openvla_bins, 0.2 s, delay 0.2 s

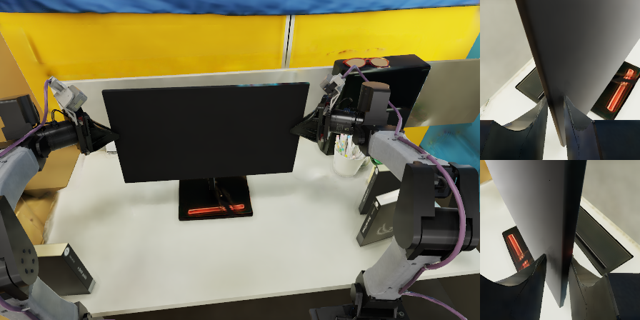R 150 -88 807, -90 -21 38, 43 -57 70, 21. L -323 -68 766, 72 -35 60, 68 54 -50, 16. Camera 772, 0 -73 -69

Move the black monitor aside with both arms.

127 113 133 130 127 128 0 128 113 132 129 127 128 0
